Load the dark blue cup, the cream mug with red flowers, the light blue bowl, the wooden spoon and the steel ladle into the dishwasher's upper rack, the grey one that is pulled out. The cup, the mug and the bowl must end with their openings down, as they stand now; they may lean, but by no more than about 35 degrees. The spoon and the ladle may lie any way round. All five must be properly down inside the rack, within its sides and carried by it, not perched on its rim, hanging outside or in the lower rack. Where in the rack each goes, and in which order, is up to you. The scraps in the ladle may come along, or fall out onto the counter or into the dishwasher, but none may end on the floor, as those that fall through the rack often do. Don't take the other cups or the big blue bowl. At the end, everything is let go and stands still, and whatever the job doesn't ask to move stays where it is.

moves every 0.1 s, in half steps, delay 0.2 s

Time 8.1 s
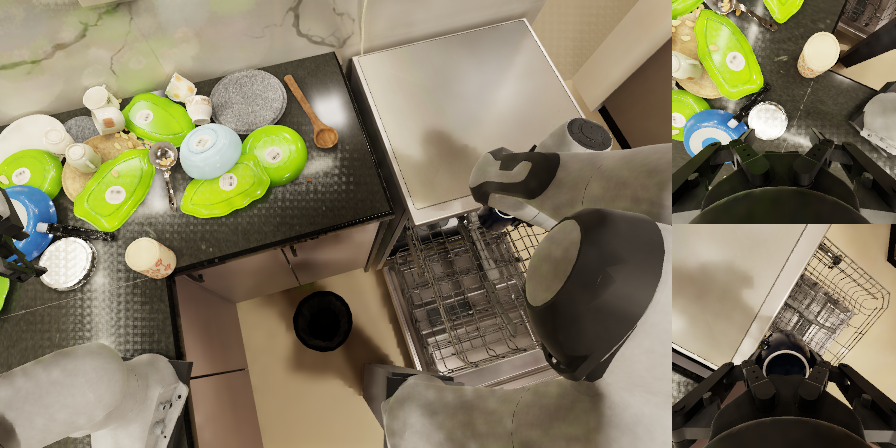C571 R597709327500600499574499433071e559565255 L343681297500600502560501420085e395557209

R540620471503508501490
R508630482502506499490
R494632490502506499490
R487628494503506501490
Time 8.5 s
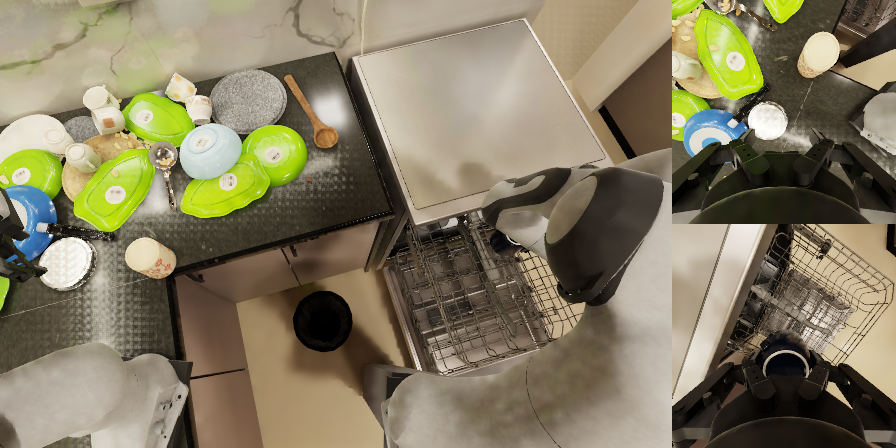C571 R608731318500600499570499429071e570576267 L343681297500600502560501420085e395557209

R488630492503506501490
R493628494503506501490
R491626499502506499490
R495614504
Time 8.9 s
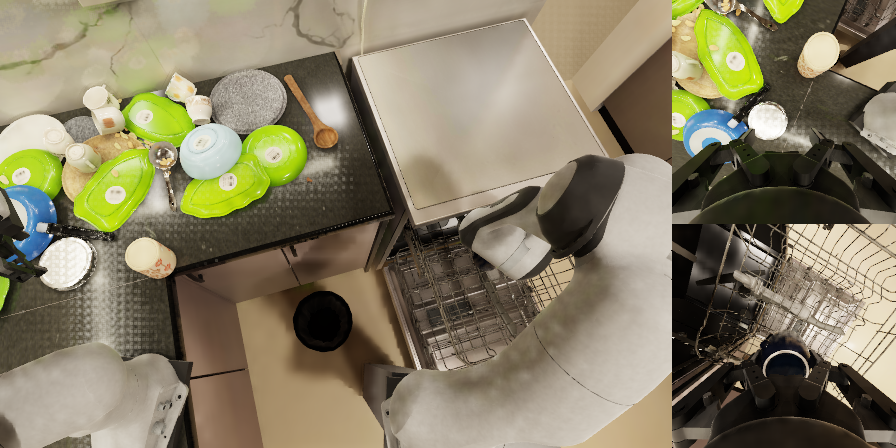C571 R605759314500600499567499426071e580596280 L343681297500600502560501420085e395557209

R500602506
R500582506
R501570508
R501548508
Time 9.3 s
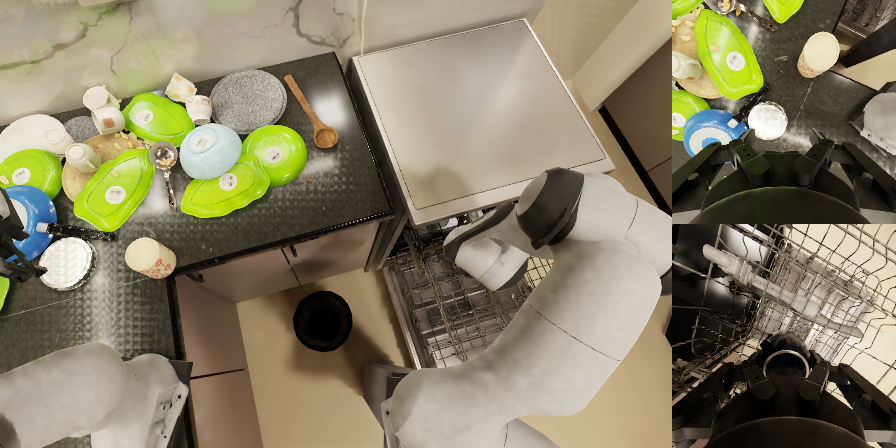C571 R604783313500600499565499424071e585617288 L343681297500600502560501420085e395557209

R501536508
R500514506
R500502506
R500496506
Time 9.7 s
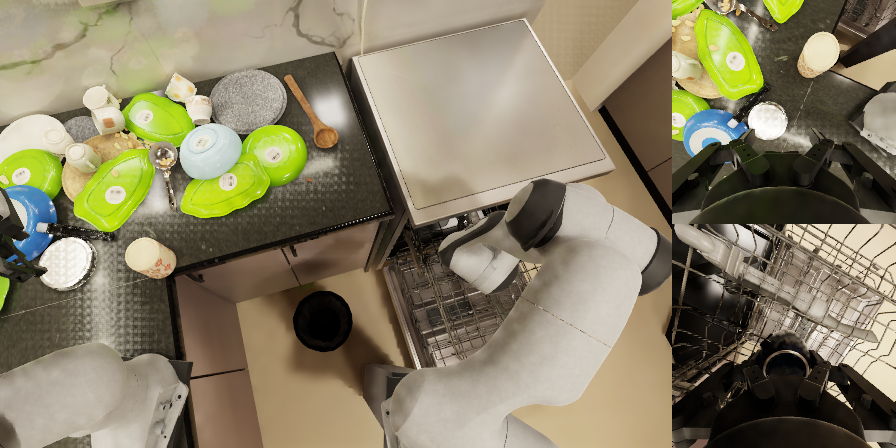C571 R604793313501600499566499424071e586627289 L343681297500600502560501420085e395557209

R500496504
R500496504
R501496504
hold
hold
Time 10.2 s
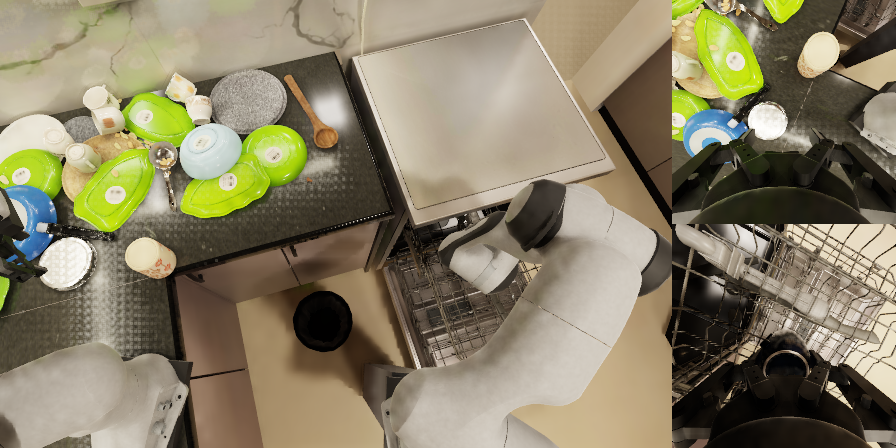C571 R604792314500600500565500424071e586628289 L343681297500600502560501420085e395557209

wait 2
R500506500
R503512501
R503514501
R503516503
R503516503
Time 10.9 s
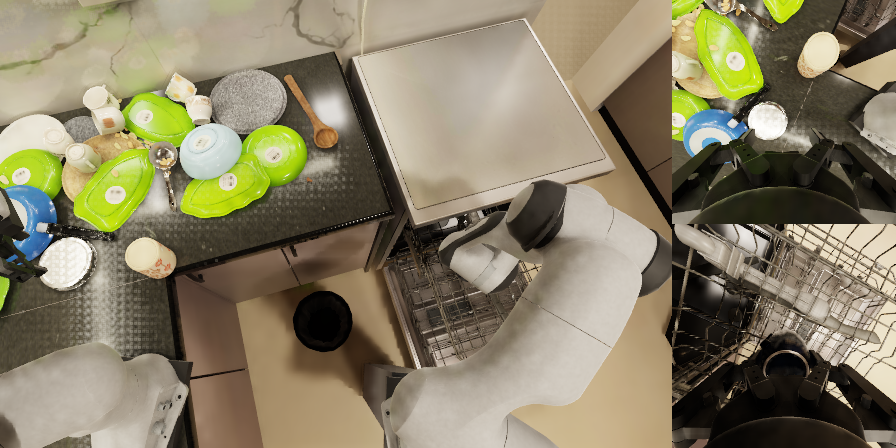C571 R604794314500600500565500424071e587629289 L343681297500600502560501420085e395557209

R503514503
R503516503
R503516503
R503514503
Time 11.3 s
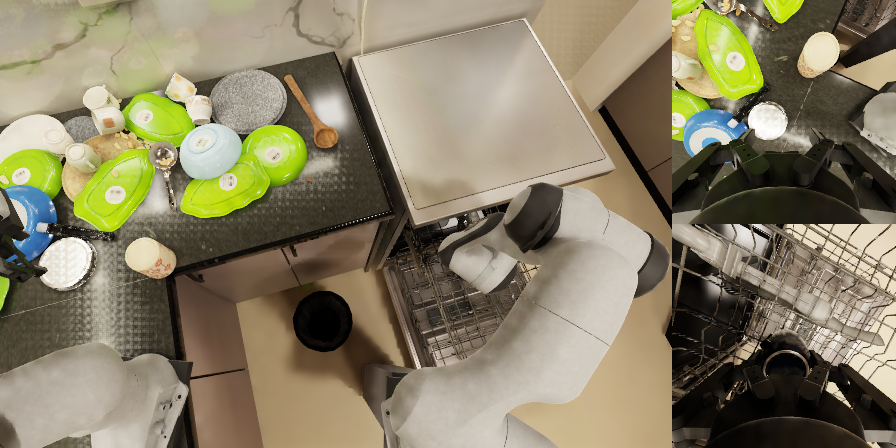C571 R604796314500600500565500424071e587631289 L343681297500600502560501420085e395557209

R501514502
R501512502
R503516501
R503516501
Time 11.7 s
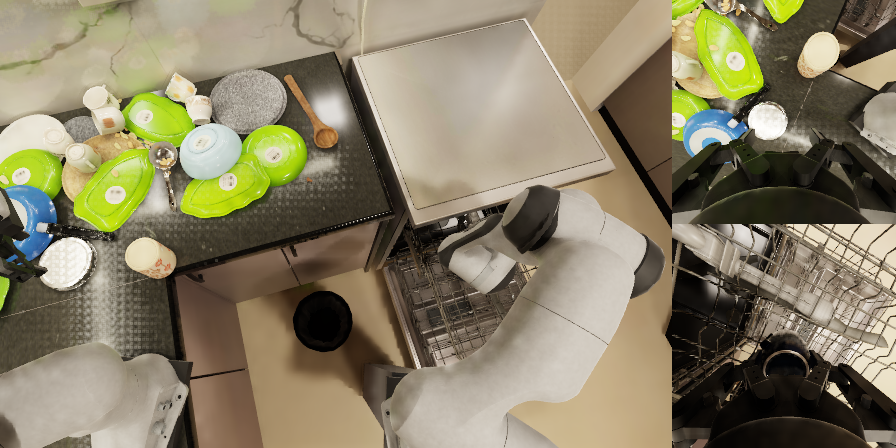C571 R605798314500600500565500424071e587633289 L343681297500600502560501420085e395557209

R503516501
R501516502
R500516500
R499518498
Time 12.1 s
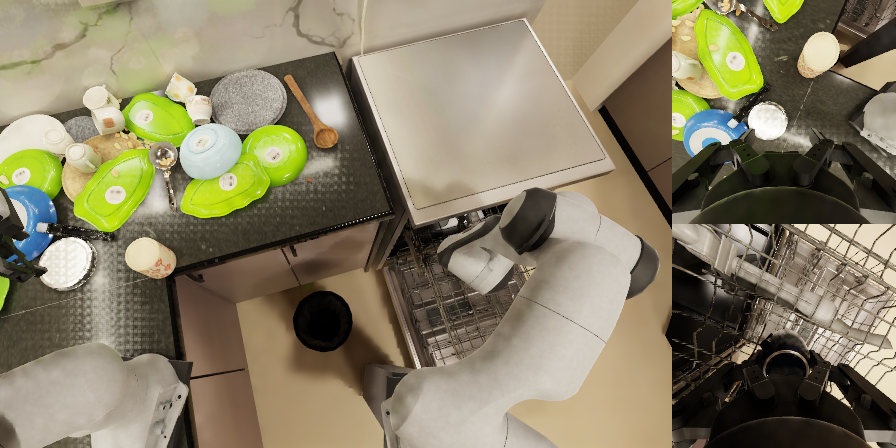C571 R605800314500600500565500424071e587636289 L343681297500600502560501420085e395557209

R497520499
R500500500
hold
R499498498
hold
R499498498500500500514
R500500500500500500514
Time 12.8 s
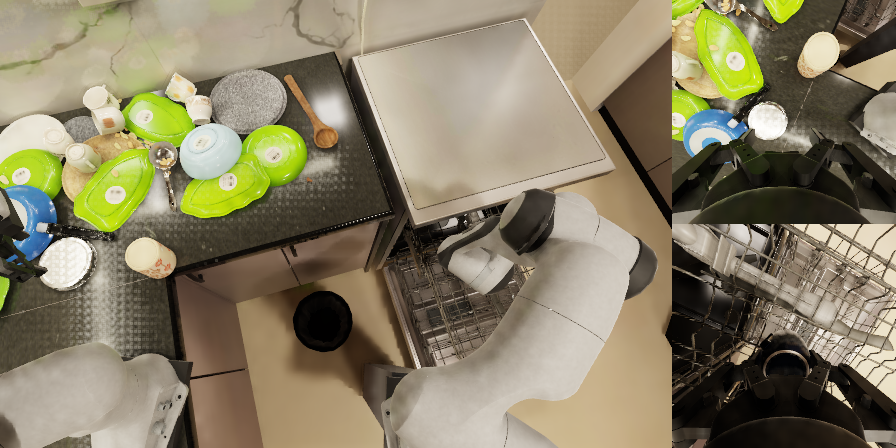C571 R605801315500600500565500424071e587636289 L343681297500600502560501420085e395557209

R500500500500500500514
R500500500500500500507
hold
hold
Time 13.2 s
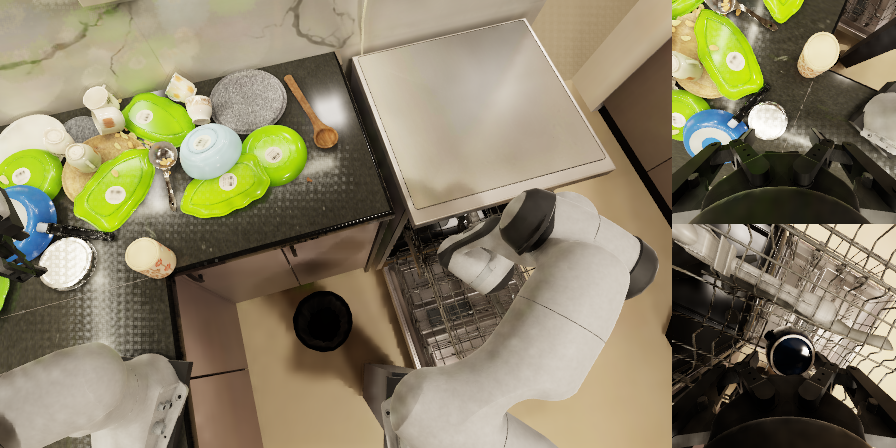C571 R605801315500600500565500424085e587636289 L343681297500600502560501420085e395557209

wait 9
R500482500
R500462500
R500432500
R499418498
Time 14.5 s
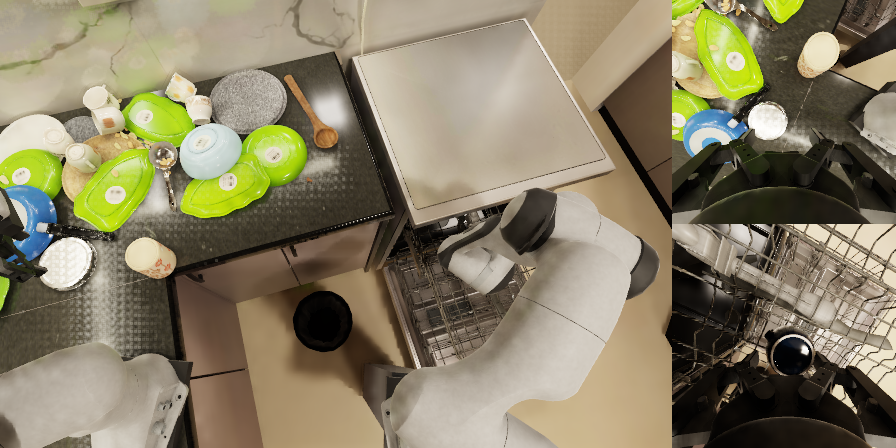C571 R605799315500600500565500424084e587634289 L343681297500600502560501420085e395557209

R499400496
R499388496500502500500
R501370502500510500494
R504362505500518500494
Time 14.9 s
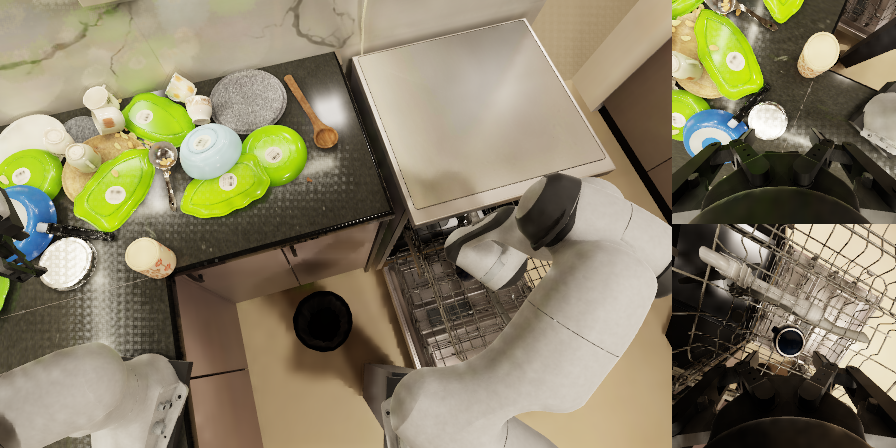C571 R605781315500600500565500424084e586617286 L343681297500600502560501420085e395557209

R508358510499528503486
R510360513499532503490
R505362517501534502483
R502362521501536502490
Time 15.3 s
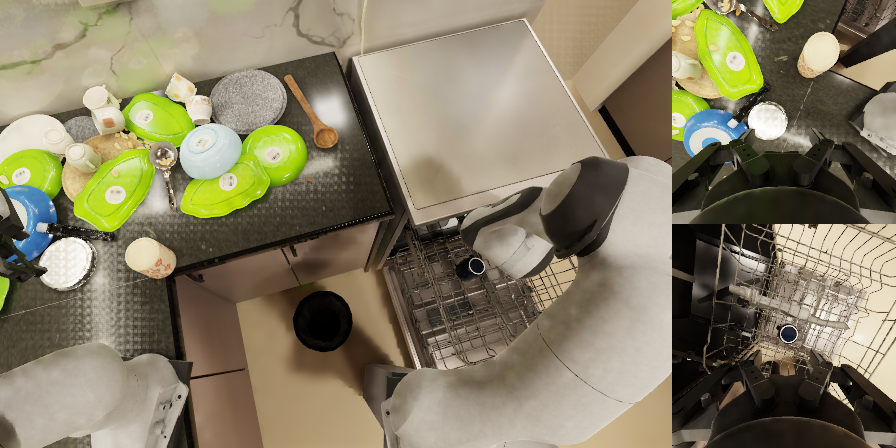C571 R607753317500600501552501415072e579592278 L343681297500600502560501420085e395557209

R478368531501540502484
R463372543501542502492
R428402561501542502490
R407426568499542503500
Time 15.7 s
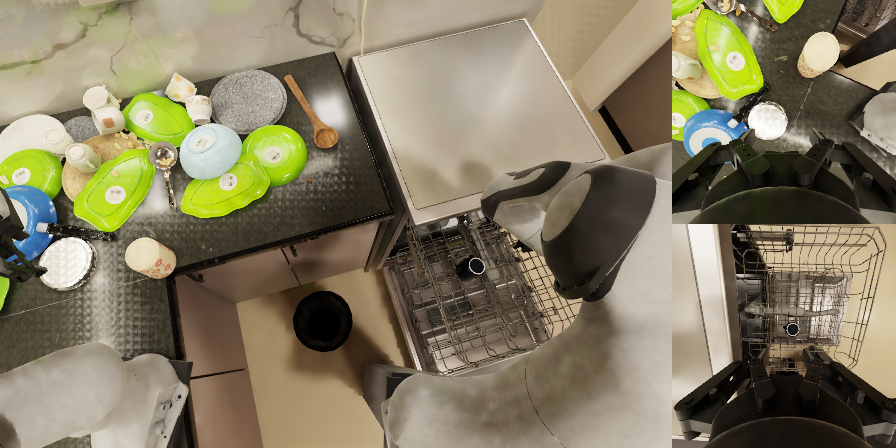C571 R606725323499600503526503403052e567573266 L343681297500600502560501420085e395557209

R394460575499538503500
R389474577499536503500
R387486578501536502500
R385488579501534502500
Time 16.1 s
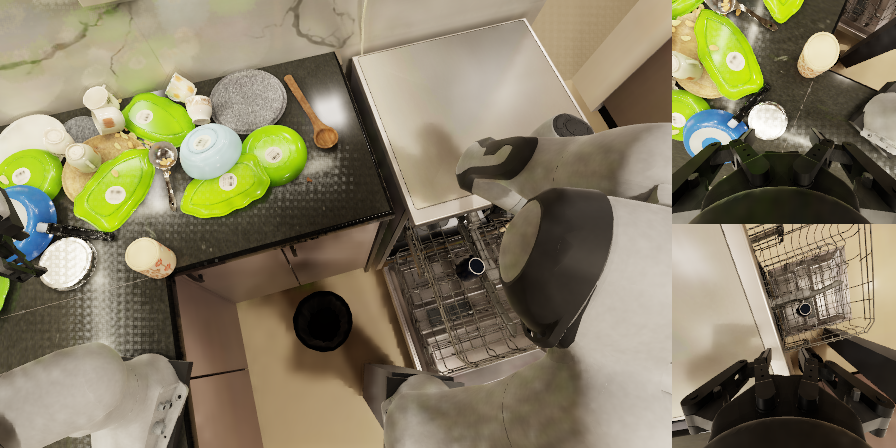C571 R587710338498600503496503400045e554567261 L343681297500600502560501420085e395557209

R386490581501534502500
R385490579499536503500
R386490581499536503500
R384490581499534503500
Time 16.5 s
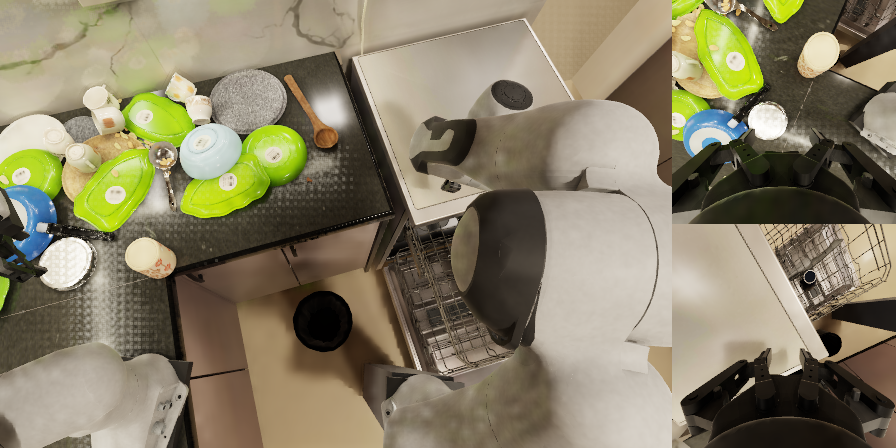C571 R562707354497600505469504405045e545569265 L343681297500600502560501420085e395557209

R386490581501534502500
R386488581501536502500
R384490581501536502500
R385490583499534503500
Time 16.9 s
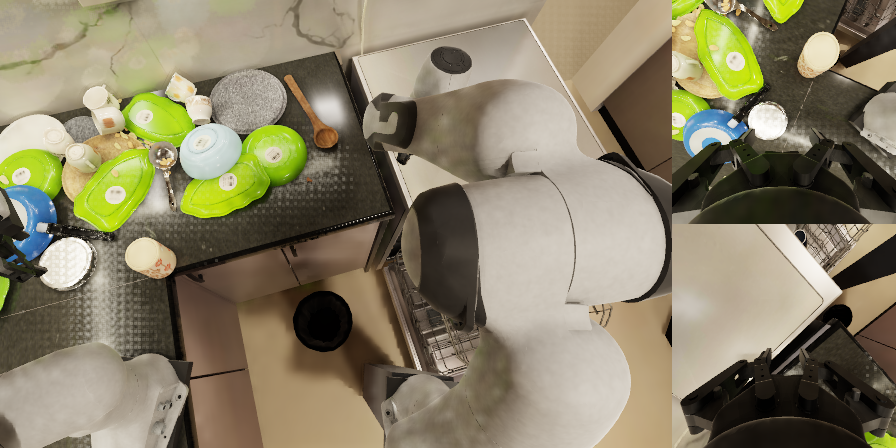C571 R538705371497600506445503416045e536574272 L343681297500600502560501420085e395557209

R385490583499534503500
R384488581499534503500
R382494582501530502500
R384502581501526502500
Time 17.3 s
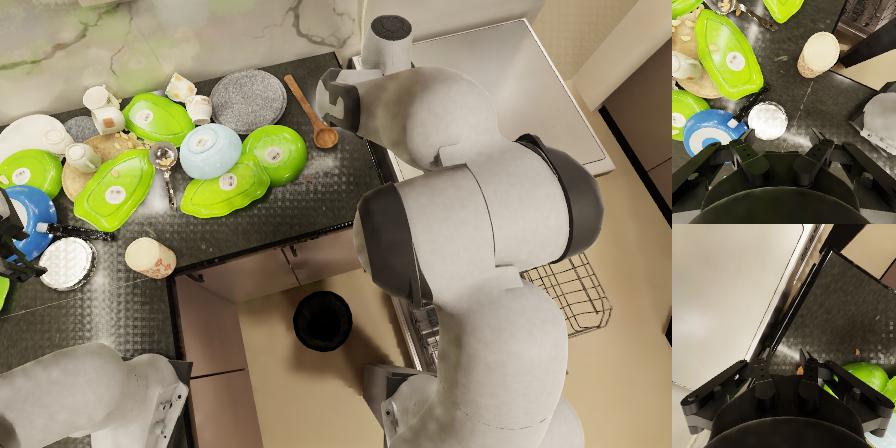C571 R514703387497600507425502433045e526583279 L343681297500600502560501420085e395557209

R396518574499520503500
R408528565498514501500
R428532553498506501500
R438532544
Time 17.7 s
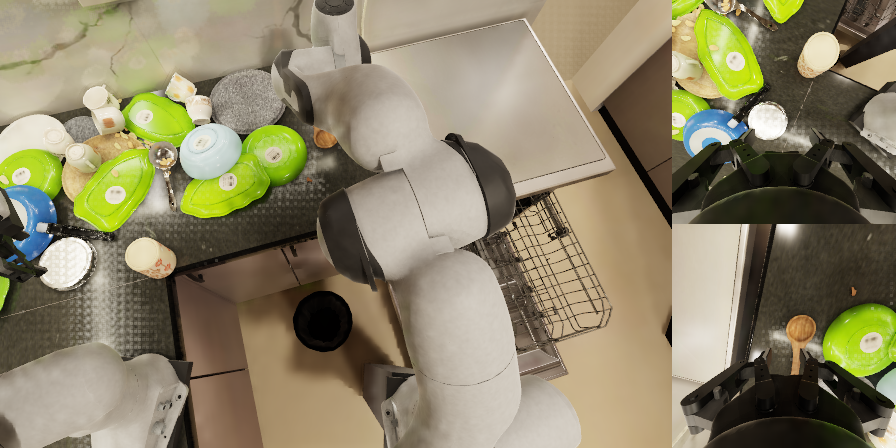C571 R491704402497600508415502448045e517599287 L343681297500600502560501420085e395557209

R456526531
R467520524
R483508511
R493500503
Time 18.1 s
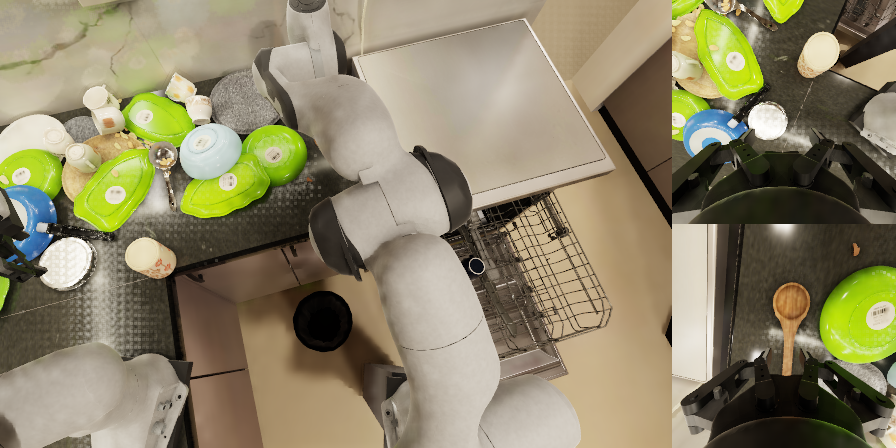C571 R480710410498600508414502449045e513615293 L343681297500600502560501420085e395557209

R497496499
R495498498
R495502498
R495502498
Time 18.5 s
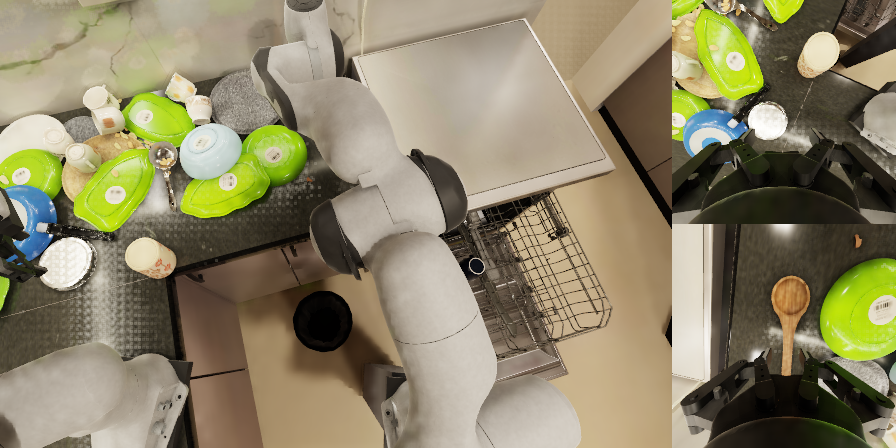C571 R479711411497600508414502449045e513619294 L343681297500600502560501420085e395557209

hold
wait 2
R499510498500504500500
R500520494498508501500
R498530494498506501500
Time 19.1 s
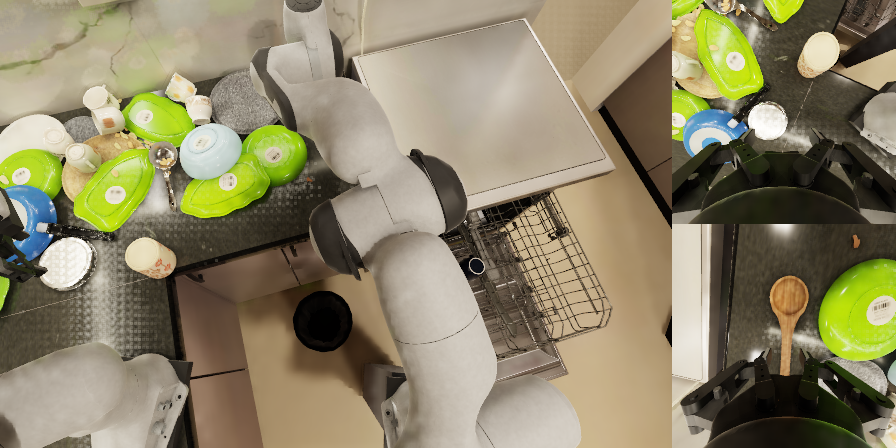C571 R479711411497600507414501449045e513619294 L343681297500600502560501420085e395557209

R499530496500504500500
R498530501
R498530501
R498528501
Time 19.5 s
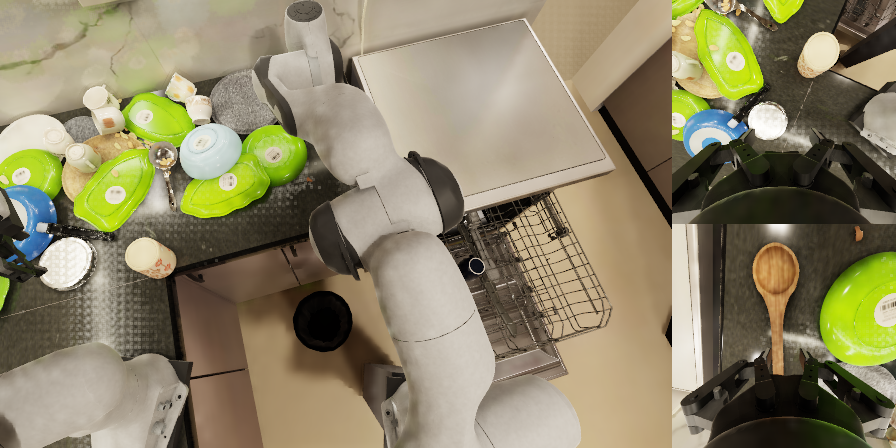C571 R479717409497600507412501452045e513621294 L343681297500600502560501420085e395557209

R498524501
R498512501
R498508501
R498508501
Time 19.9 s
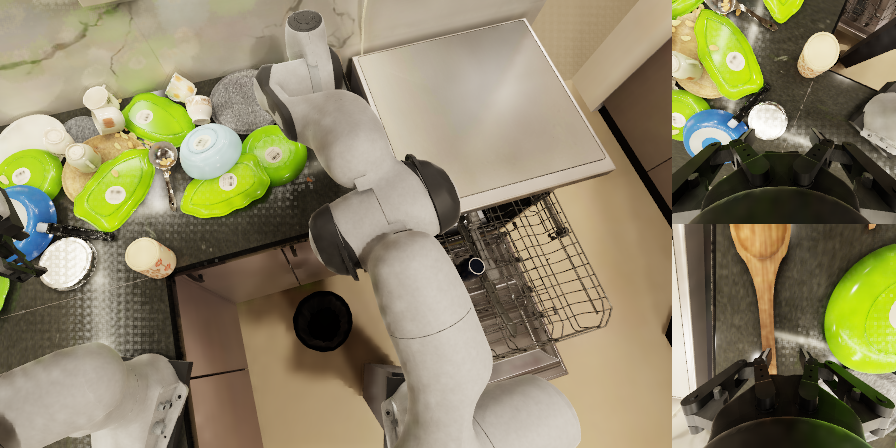C571 R479721409498600507412501453045e513624295 L343681297500600502560501420085e395557209

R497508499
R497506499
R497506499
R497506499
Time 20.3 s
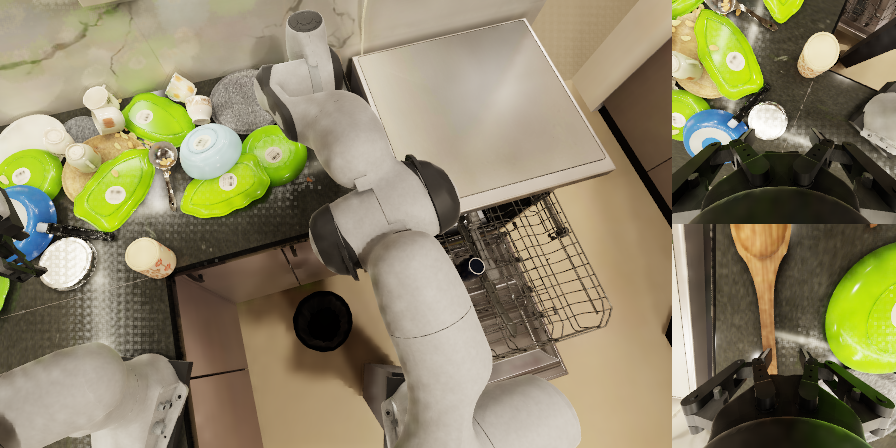C571 R479722410498600507412501453045e513624295 L343681297500600502560501420085e395557209

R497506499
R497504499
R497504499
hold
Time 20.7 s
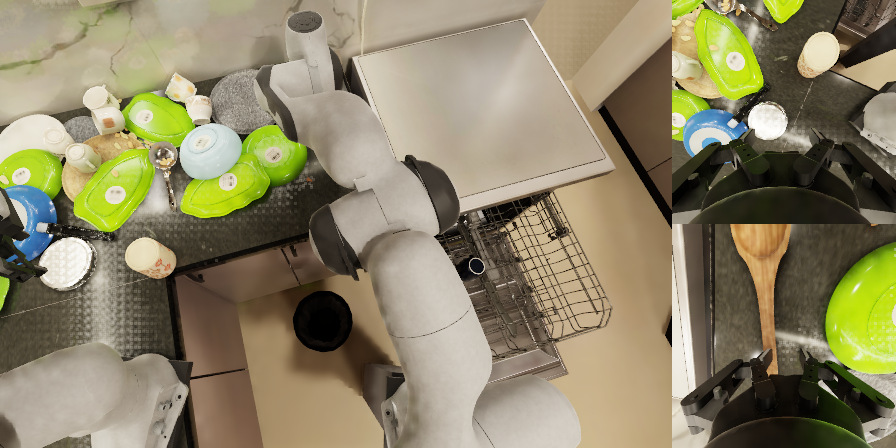C571 R479722410498600507412501453045e513625295 L343681297500600502560501420085e395557209

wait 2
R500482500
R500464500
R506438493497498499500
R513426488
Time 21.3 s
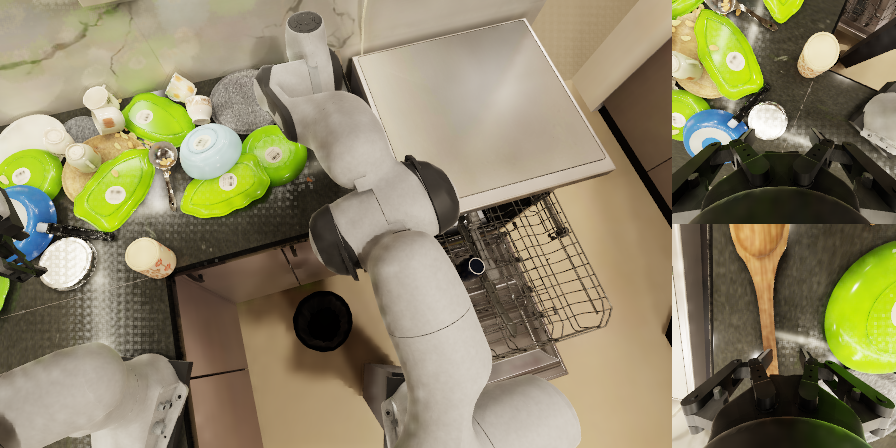C571 R478721410497600507412501453045e513623295 L343681297500600502560501420085e395557209

R539454467495496498500
R560488450494492496500
R564510446494492496500
R552502458497494497500
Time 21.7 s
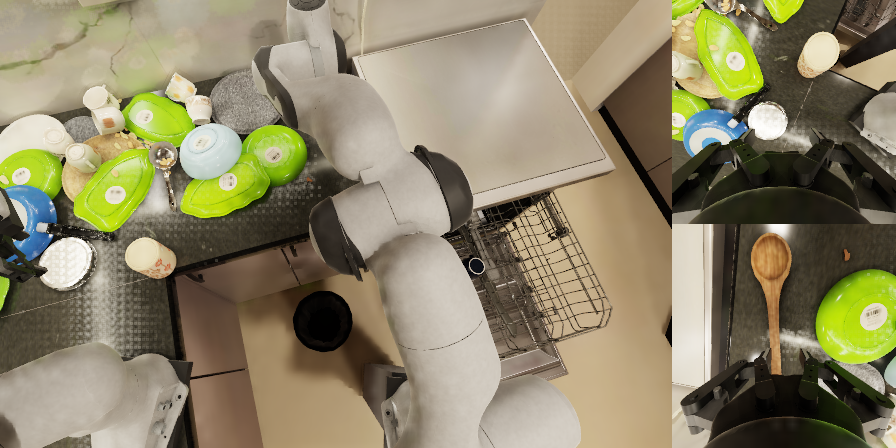C571 R483711406498600504413500451045e514613293 L343681297500600502560501420085e395557209

R534494467497494497500
R528496474
R517498489
R509498496
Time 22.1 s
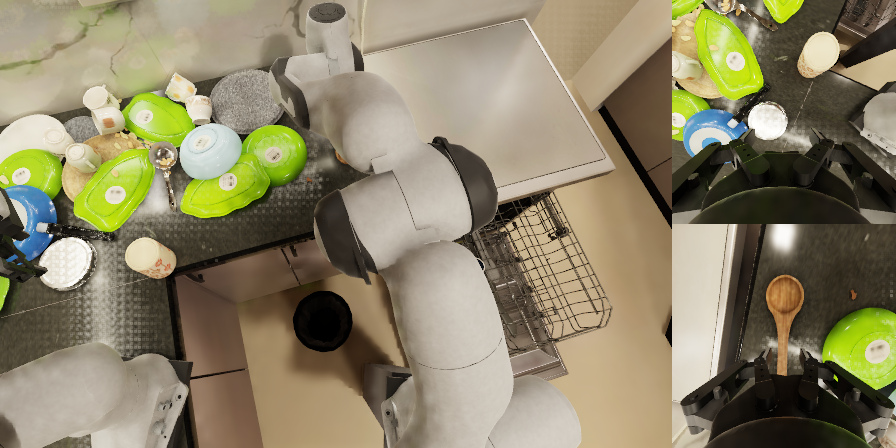C571 R492712397499600500415499447045e516603289 L343681297500600502560501420085e395557209

R503494501
R503494501
R503494501
R502494499
R504496499
hold
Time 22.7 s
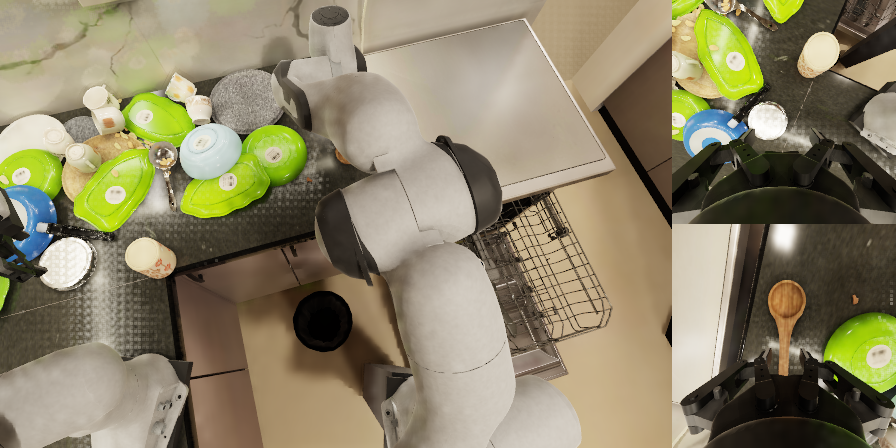C571 R493712397499600500415500447045e516602289 L343681297500600502560501420085e395557209

hold
hold
hold
R502514499498504501500
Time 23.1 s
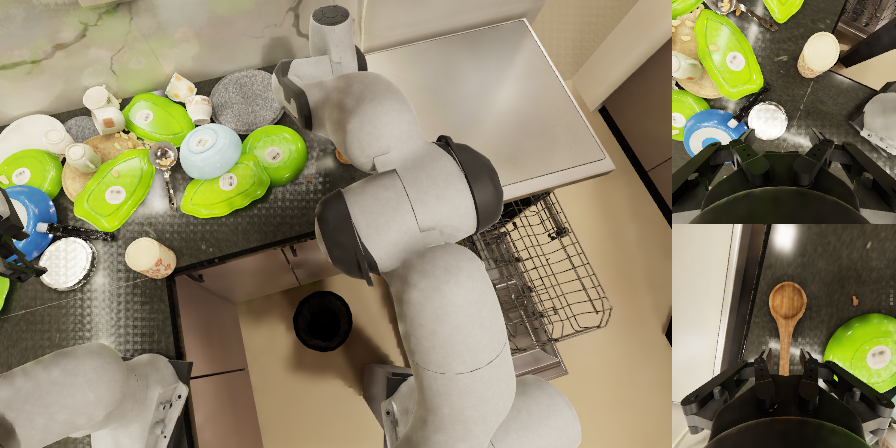C571 R493712396500600500415500447045e516602289 L343681297500600502560501420085e395557209

R502528499498508501500
R501540502
R498540505
R497536503
R497534503
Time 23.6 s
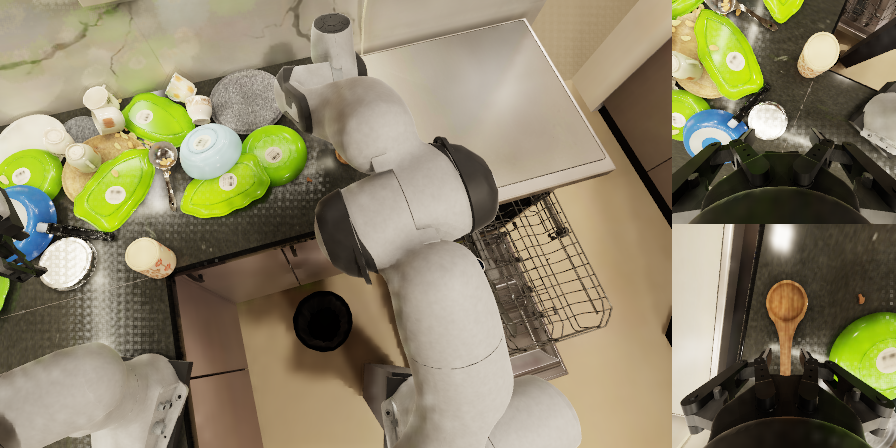C571 R494718396500600500414500450045e516604290 L343681297500600502560501420085e395557209

R497520503
R497506503
R497496503
hold
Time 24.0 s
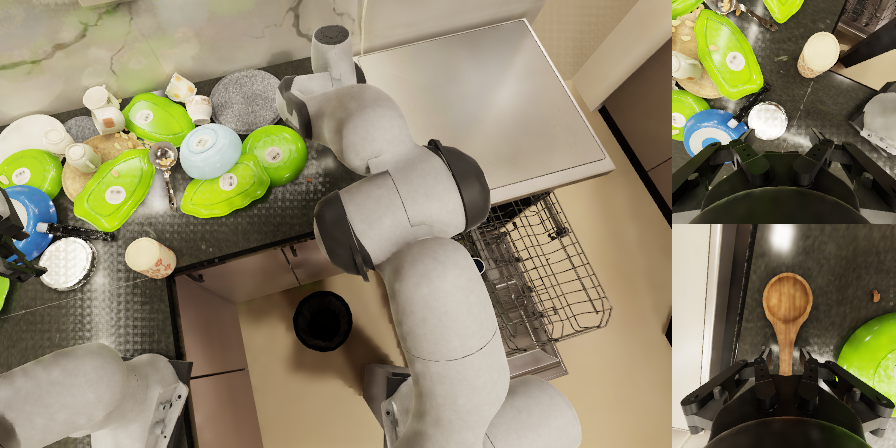C571 R494723396500600500414500450045e516607291 L343681297500600502560501420085e395557209

hold
hold
R498502501500500500460
R500502500500500500460
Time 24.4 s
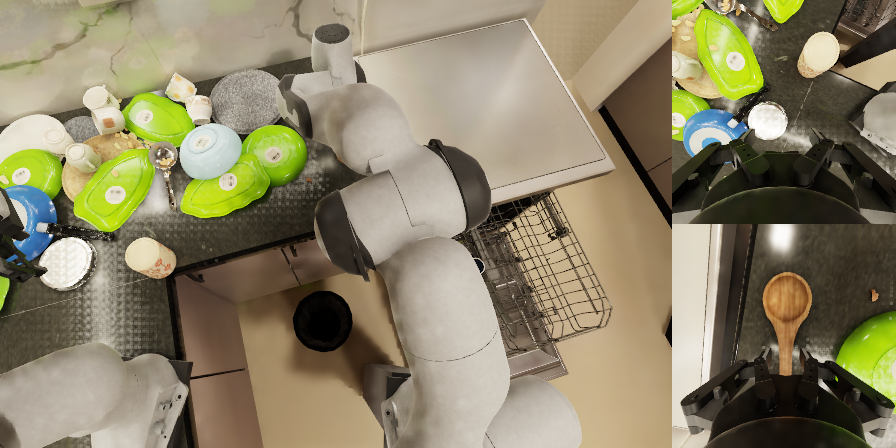C571 R494722396500600500414499450045e516607291 L343681297500600502560501420085e395557209

R500500500500500500460
R500500500500500500468
R500500500500500500477
R500500500500500500478
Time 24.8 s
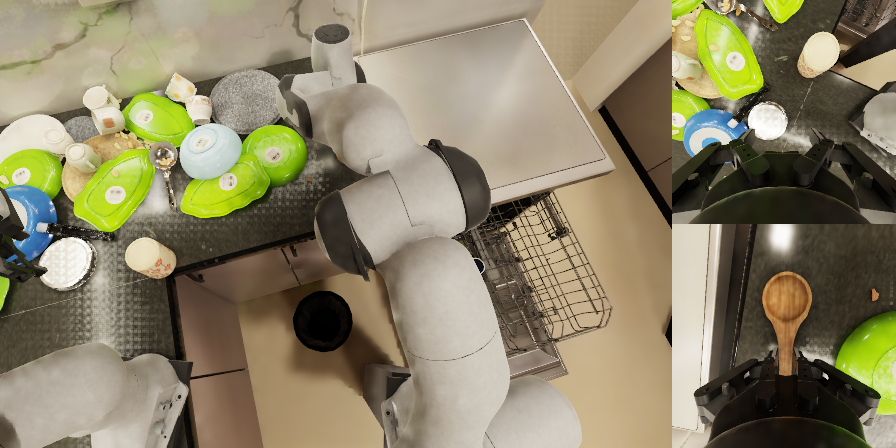C571 R494723396500600500414499450022e516607291 L343681297500600502560501420085e395557209

R500500500500500500478
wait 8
R502478499
R501458497
R507428491
R514416486
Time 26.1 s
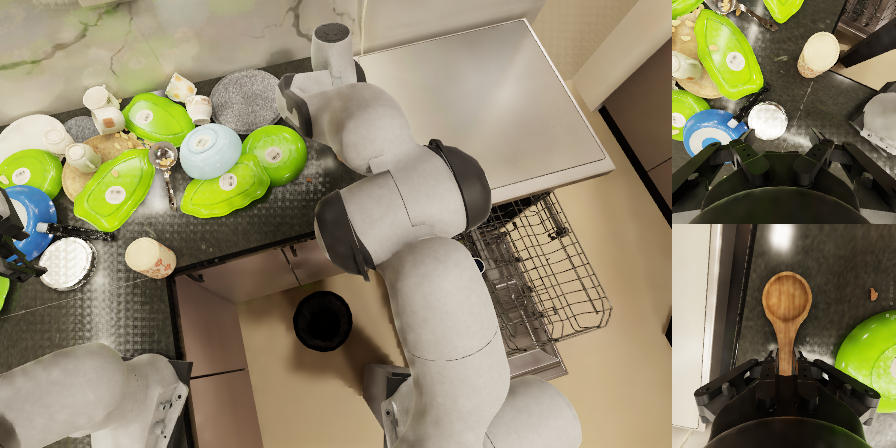C571 R494721396499600500414499450022e516606291 L343681297500600502560501420085e395557209

R545424462499502498490
R571438441498502501490
R603474418499504503490
R609498413
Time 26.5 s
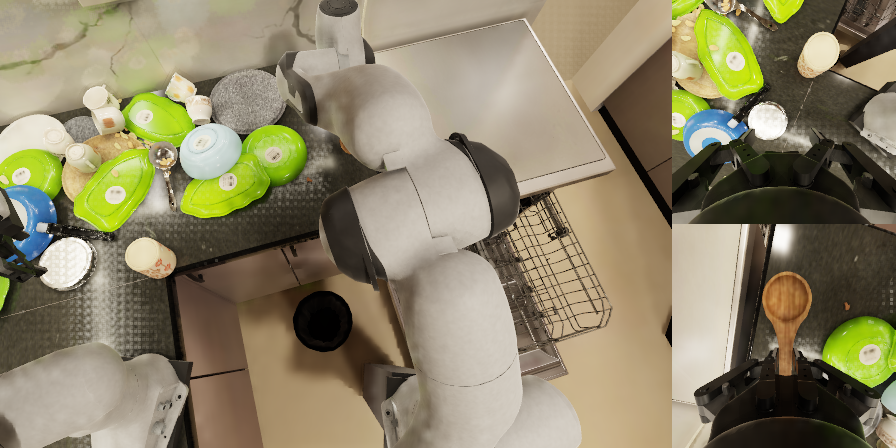C571 R499705392499600499413499450022e519594285 L343681297500600502560501420085e395557209

R612516408501504502490
R608514409501504502490
R607506412501504502490
R611506412501504502490
